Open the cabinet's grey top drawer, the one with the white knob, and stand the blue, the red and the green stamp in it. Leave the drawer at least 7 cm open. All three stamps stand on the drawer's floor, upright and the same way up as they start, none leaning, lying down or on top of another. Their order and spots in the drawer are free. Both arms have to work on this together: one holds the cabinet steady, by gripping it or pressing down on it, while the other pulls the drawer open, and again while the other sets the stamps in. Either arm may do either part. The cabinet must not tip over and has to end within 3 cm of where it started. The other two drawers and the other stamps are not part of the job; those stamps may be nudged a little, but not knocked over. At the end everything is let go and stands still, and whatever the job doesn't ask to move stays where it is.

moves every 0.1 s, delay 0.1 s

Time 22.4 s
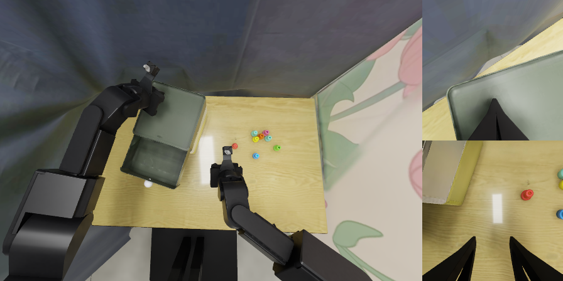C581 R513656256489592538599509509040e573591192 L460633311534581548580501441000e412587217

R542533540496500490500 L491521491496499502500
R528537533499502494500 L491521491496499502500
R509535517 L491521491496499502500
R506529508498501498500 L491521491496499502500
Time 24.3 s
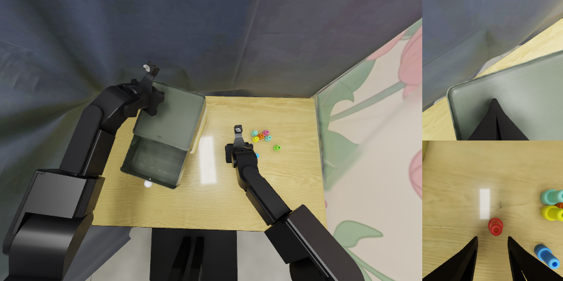C581 R526674270497594534600500510038e565591199 L460633311534581548580501441000e412587217

R504510503 L491521491496499502500
R503513504 L491521491496499502500
R502515505 L491521491496499502500
R502515505 L491521491496499502500
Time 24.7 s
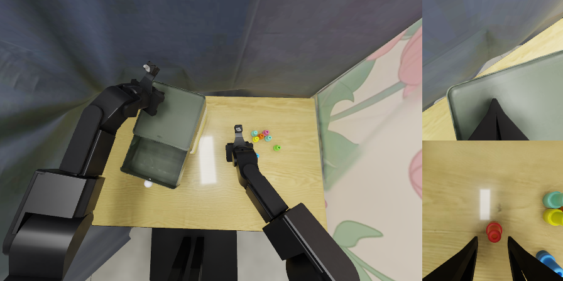C581 R526678271496594534599501510038e562592200 L460633311534581548580501441000e412587217

R502512504 L491521491496499502500
R503509504 L491521491496499502500
R503504503501501499471 L491521491496499502500
R503501503501501499471 L491521491496499502500
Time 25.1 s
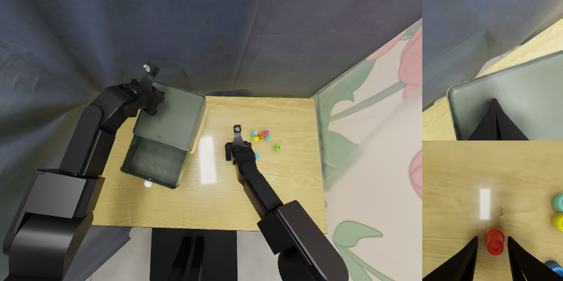C581 R526683272497594534600500510025e559593201 L460633311534581548580501441000e412587217

R500499502500500500484 L491521491496499502500
R500499502500500500492 L491521491496499502500
R501499502500500500492 L491521491496499502500
R500499502500500500492 L491521491496499502500
R501495502 L491521491496499502500
R500492501 L491521491496499502500
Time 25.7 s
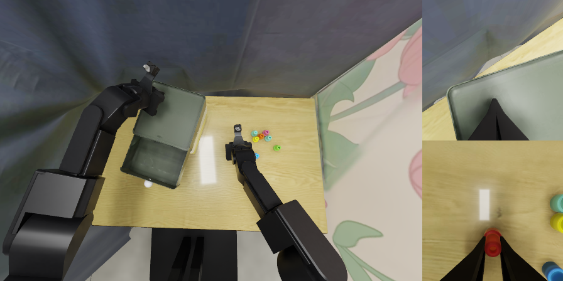C581 R527683272497594534600500509018e559593201 L460633311534581548580501441000e412587217

R500483502 L491521491496499502500
R498476502 L491521491496499502500
R501460504503499501490 L491521491496499502500
R501449503504498501490 L491521491496499502500
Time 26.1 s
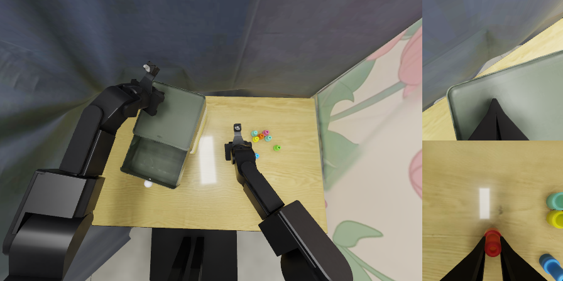C581 R527676271498595532600499508018e563590200 L460633311534581548580501441000e412587217

R490437501509495502490 L491521491496499502500
R480430499512494503490e528489486 L491521491496499502500
R464432490513492504490e520496486 L491521491496499502500
R454438484514492505490 L491521491496499502500
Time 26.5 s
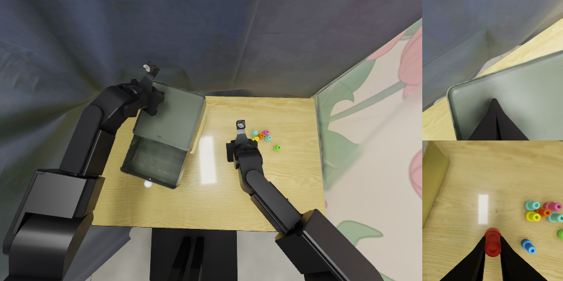C581 R524655272497591542599498511018e571586198 L460633311534581548580501441000e412587217

R449449474512490504490 L491521491496499502500
R450452473512491503490 L491521491496499502500
R448455476511492503490 L491521491496499502500
R441457478510492503490 L491521491496499502500
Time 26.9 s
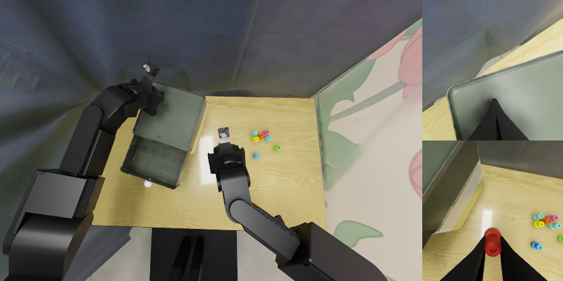C581 R507633265491581558598499518018e570586199 L460633311534581548580501441000e412587217

R431462485508492503490e465509521 L491521491496499502500
R425467488505491503490e455508527 L491521491496499502500
R426481492502493503490 L491521491496499502500
R429488496501493501490 L491521491496499502500
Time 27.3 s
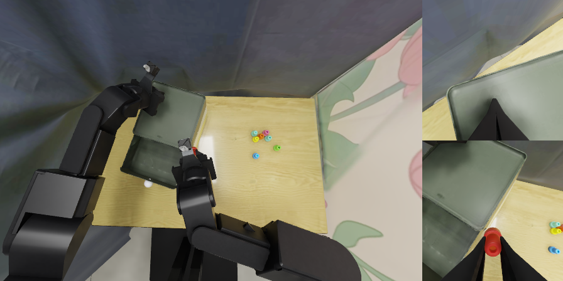C581 R484623260484577561597500525018e559588205 L460633311534581548580501441000e412587217

R437500501501495500490 L491521491496499502500
R444511504501497499490 L491521491496499502500
R463530503492499496490 L491521491496499502500
R476542502484500494490e464510501 L491521491496499502500
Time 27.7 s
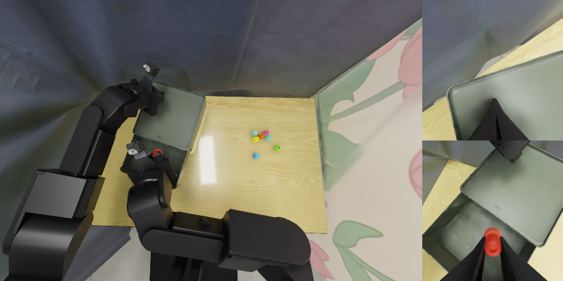C581 R455624259478579557594501534018e537590213 L460633311534581548580501441000e412587217

R494545503480502492490e476507500 L491521491496499502500
R504543504480504492490 L491521491496499502500
R506535502486503494490 L491521491496499502500
R505525503491502497490 L491521491496499502500
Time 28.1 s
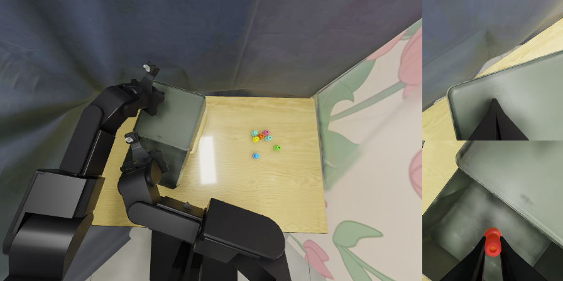C581 R453638259487592538594500533018e528591214 L460633311534581548580501441000e412587217

R503517501495501499490 L491521491496499502500
R503513501 L491521491496499502500
R500509498 L491521491496499502500
R499506496 L491521491496499502500
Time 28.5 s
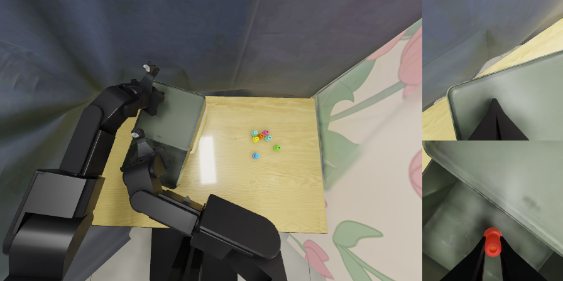C581 R454644261490594533595499532018e526591214 L460633311534581548580501441000e412587217

R499504496 L491521491496499502500
R500503497 L491521491496499502500
R500504497 L491521491496499502500
R500504497 L491521491496499502500
R500503497 L491521491496499502500
R500501499 L491521491496499502500
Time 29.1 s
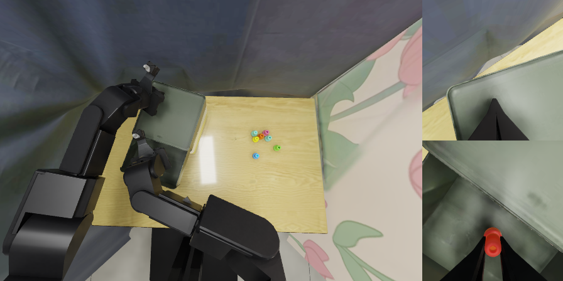C581 R454645260489594532595500532018e526592214 L460633311534581548580501441000e412587217

L491521491496499502500
L491521491496499502500
R500501499500500500516 L491521491496499502500
R500501499500500500516 L491521491496499502500
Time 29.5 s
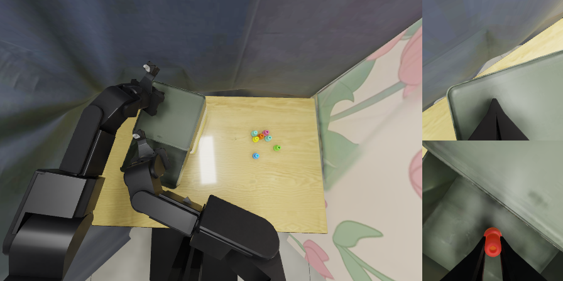C581 R454645260489594532595500532019e526592213 L460633311534581548580501441000e412587217

R500501499500500500513 L491521491496499502500
L491521491496499502500
L491521491496499502500
L491521491496499502500
